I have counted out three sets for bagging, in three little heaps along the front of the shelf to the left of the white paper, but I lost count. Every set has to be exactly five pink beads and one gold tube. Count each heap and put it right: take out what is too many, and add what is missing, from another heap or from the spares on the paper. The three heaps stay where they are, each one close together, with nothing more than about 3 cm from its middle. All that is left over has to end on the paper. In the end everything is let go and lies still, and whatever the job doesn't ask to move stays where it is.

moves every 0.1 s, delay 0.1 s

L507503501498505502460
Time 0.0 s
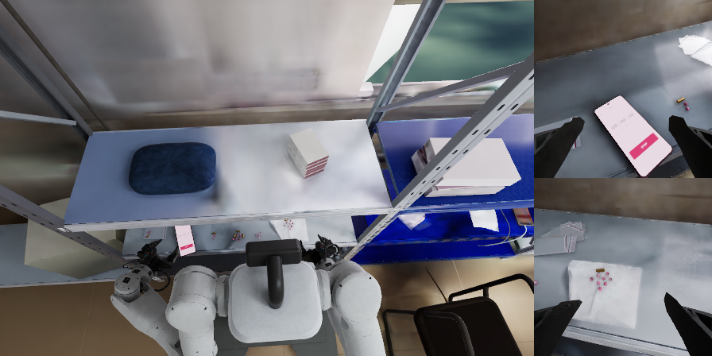C564 R549806329478558578597501526082e574734206 L401803321523557579595502470083e448759224

L514507502496509503460
L531514505493519506460
L543519507490526509464e465489496
L551522510489529510476e459487500
L554525507488530511490
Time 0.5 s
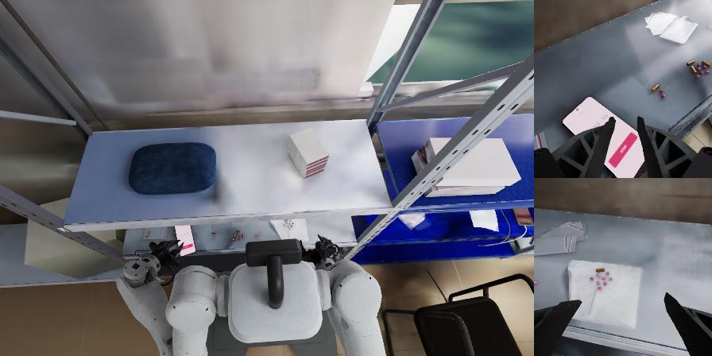C564 R549806329478558578597501526082e574734206 L417811325539571559580506440016e440757225

L555525508490528509500
L555522511492525508500
L555523512493521507500e475500528
L556523513493520506500e478501533
L551523509494516506500
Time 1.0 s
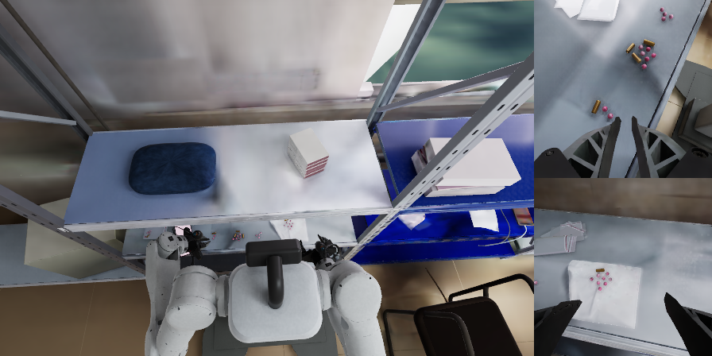C564 R549806329478558578597501526082e574734206 L445825330547584527548501412016e428757234

L549520512497512504500
L537514509499507501500
L525508507
L511504504e498500506
L505501502e495498503
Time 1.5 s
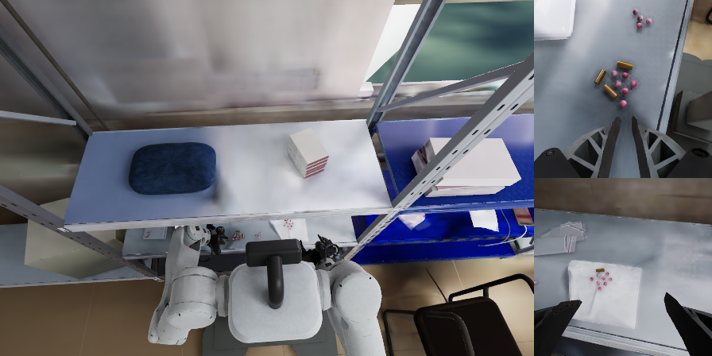C564 R549806329478558578597501526082e574734206 L460831333547586519538500407016e427760243

hold
hold
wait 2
L507505503
L515509505
L514512504
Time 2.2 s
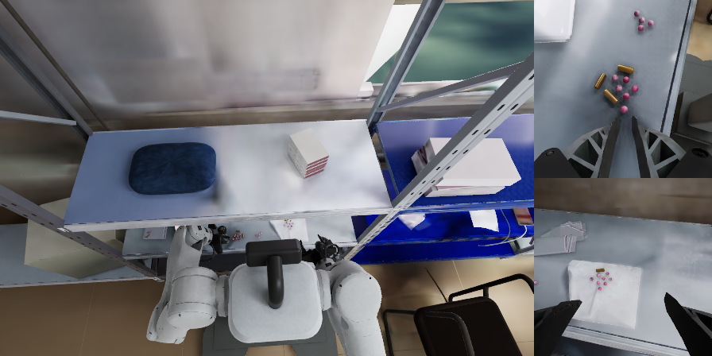C564 R549806329478558578597501526082e574734206 L462833335546587519538500407016e427760244

L507512503
L502510501
L502507500
L502504500
L501502500
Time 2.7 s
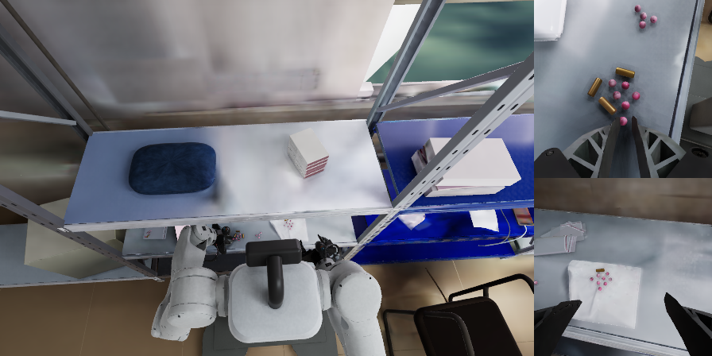C564 R549806329478558578597501526082e574734206 L464838335546587519538500407016e429761246

hold
hold
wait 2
L501499501500500501485
L501500501500500501485
L502499500500500500494
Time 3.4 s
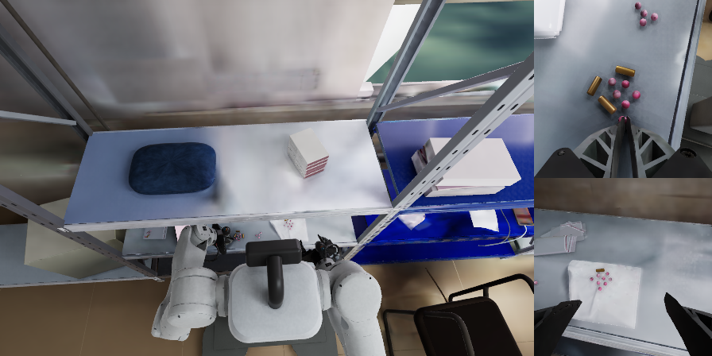C564 R549806329478558578597501526082e574734206 L464838335546587519538500407005e429761246

L500500500500500500495
L500500500500500500495
hold
L499495500
L500490500
L499487499
L499487498
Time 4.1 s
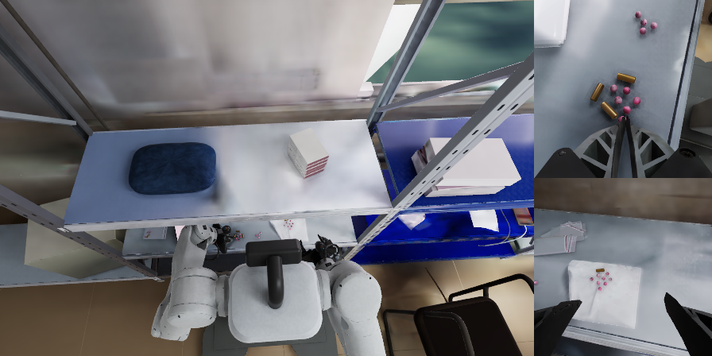C564 R549806329478558578597501526082e574734206 L465834336546587519538500407005e429761246

L498493499
L498498499
L499500499
L499501499
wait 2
L492497500499501500495
L485493501499502500495
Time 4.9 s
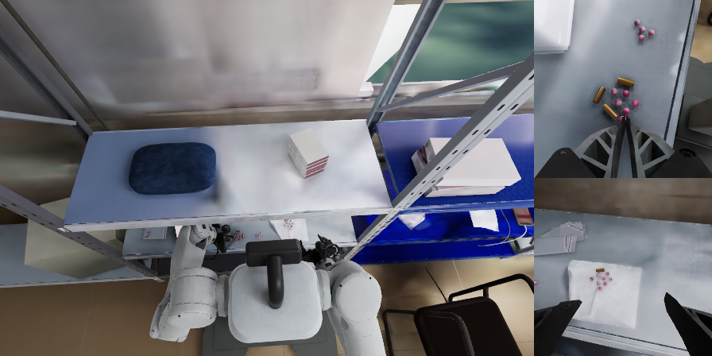C564 R549806329478558578597501526082e574734206 L464832335547587518537499407005e426760246

L467494506501504501495
L454498508501507500495
L446500509500506501495e471485519
L446499511500506501495e471483521
L460503508500505502495
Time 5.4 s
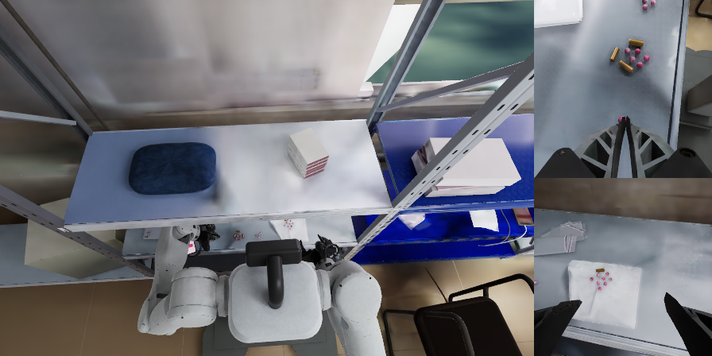C564 R549806329478558578597501526082e574734206 L444831336549586513526499403005e419756251

L474507506500502501495
L490510503
L496512502e495496507
L501511502e495496506
L499510500
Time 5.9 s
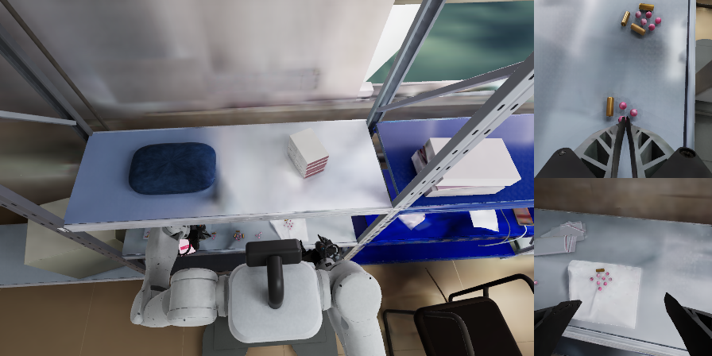C564 R549806329478558578597501526082e574734206 L438836338549587512524499403005e414753255

L499506501
L500503501
L501501501
L501501502
L501500502
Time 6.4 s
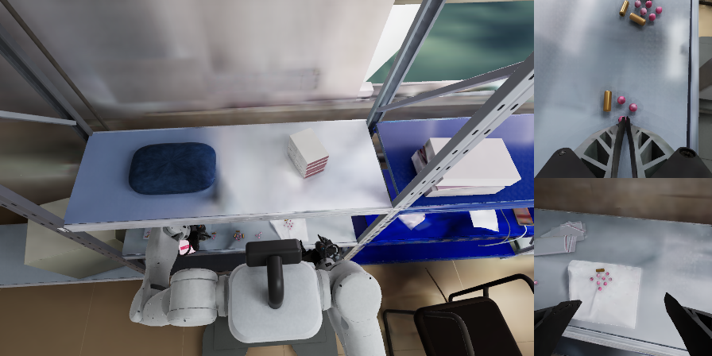C564 R549806329478558578597501526082e574734206 L437838337548587512524499403005e414753256

L502500501
hold
hold
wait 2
L500500500500500500514
L500500500500500500510
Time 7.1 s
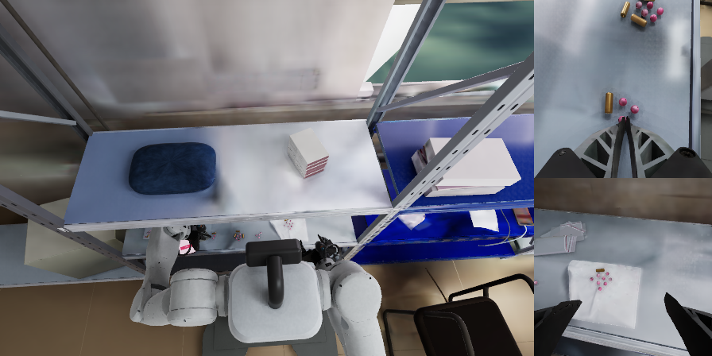C564 R549806329478558578597501526082e574734206 L437838338549587512524500403006e414753256

L500500500500500500507
hold
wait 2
L500494500
L500488500
L508483500500501501500
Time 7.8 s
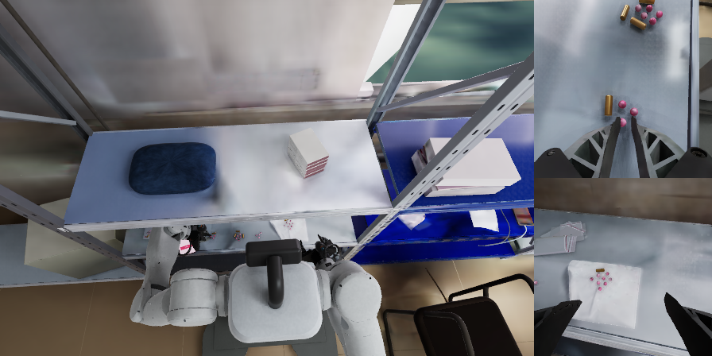C564 R549806329478558578597501526082e574734206 L438836338549586512524500403015e414753256

L516481499
L538487499500504500500
L554496498500505500500e506505503
L567499498501506499500e512509507
L565498499501506499500
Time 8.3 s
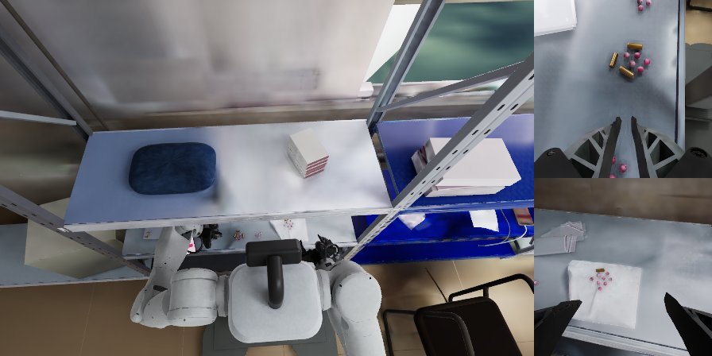C564 R549806329478558578597501526082e574734206 L458831338548587509519500402015e416754256

L549502500501504499500
L533506502
L514505502
L505501501
L499499502
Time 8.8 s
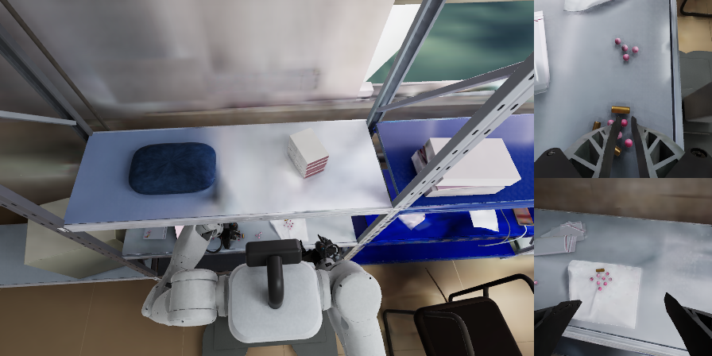C564 R549806329478558578597501526082e574734206 L472833338549587508516500401015e421758258

L499499502
L499499502
hold
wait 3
L506502501499501500512
L513504501499501500512
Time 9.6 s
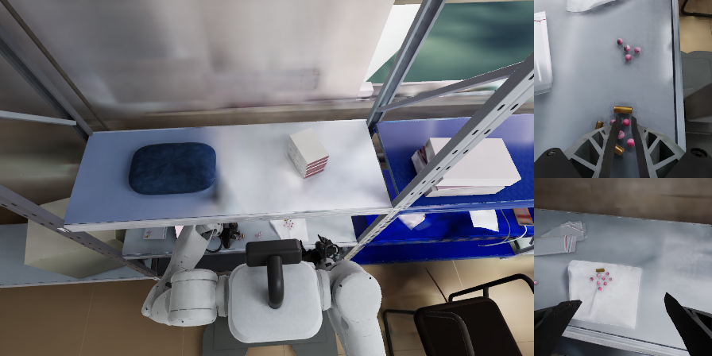C564 R549806329478558578597501526082e574734206 L472833339549587508516500401019e422758259

L513508501500500499507
L507512500
L502511499
L502508499
L502504500
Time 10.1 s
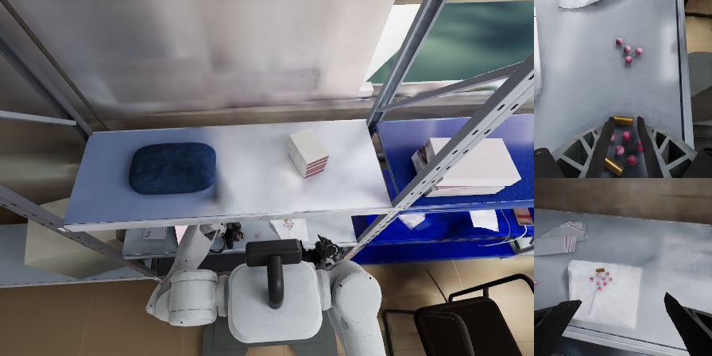C564 R549806329478558578597501526082e574734206 L475837339549587508516500401025e424760260

L502502500
hold
hold
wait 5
L500500500500500500474
L500500500500500500474
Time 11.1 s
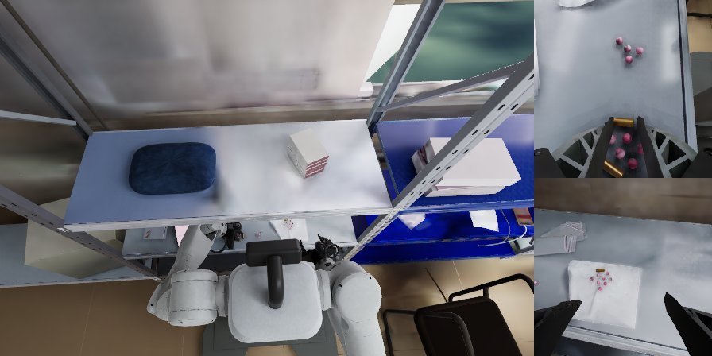C564 R549806329478558578597501526082e574734206 L476838339549587508516500401017e424760260

L500500500500500500483
L500500500500500500483
L500500500500500500483
L500495500
L500490500
L499486500
L498486499
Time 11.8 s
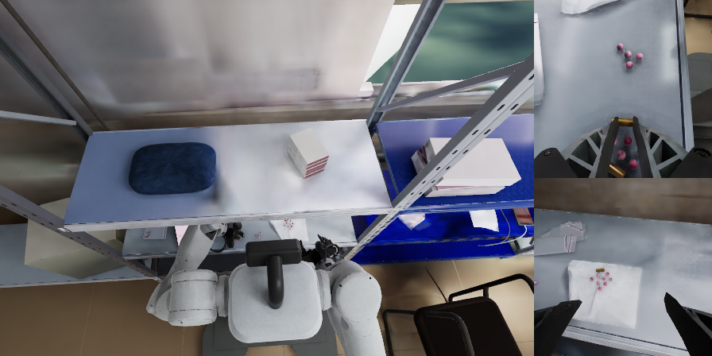C564 R549806329478558578597501526082e574734206 L476835340550587508516500401017e424760260

L498492498
L499498498
L499501498
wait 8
L502497500500497500490
L505494499500493500490
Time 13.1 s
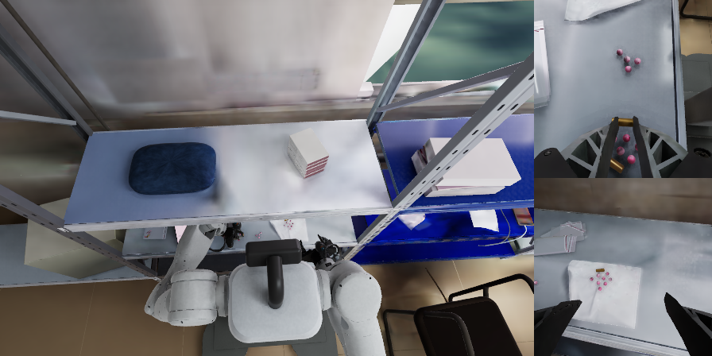C564 R549806329478558578597501526082e574734206 L476832339549587508517499402017e424760258

L513495497501485500490
L519498495500478500490
L525500491499474499490
L526500492500473499490
L526502491500474498490
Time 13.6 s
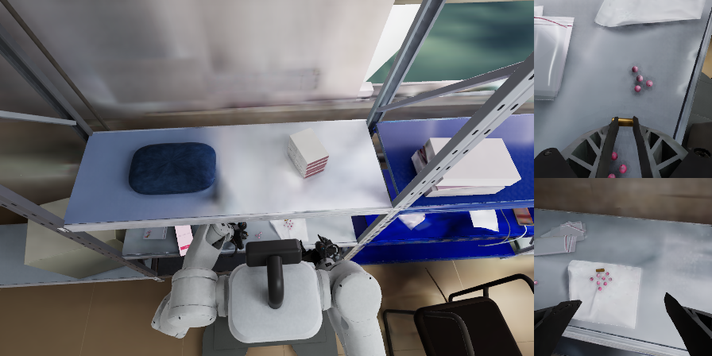C564 R549806329478558578597501526082e574734206 L483831339540587527554501416017e433762247

L525504491500475498490
L519505493500482498490
L515504494499489498490
L506507498499495500490e524501492
L504510499e519501496
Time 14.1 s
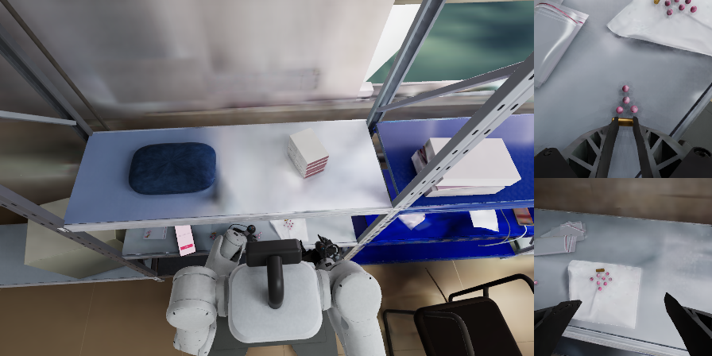C564 R549806329478558578597501526082e574734206 L490833337532587537575501434017e449764236

L502512499
L501511500
L501507500
L501504501
L501501502
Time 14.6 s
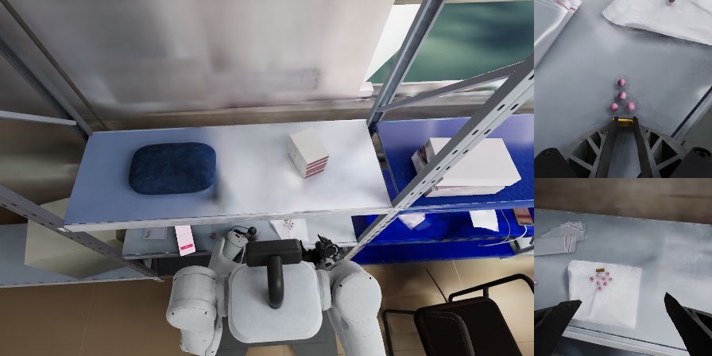C564 R549806329478558578597501526082e574734206 L491838336533587537575500434017e453765236

L500500502e506500499
L500500502e506500499
hold
hold
hold
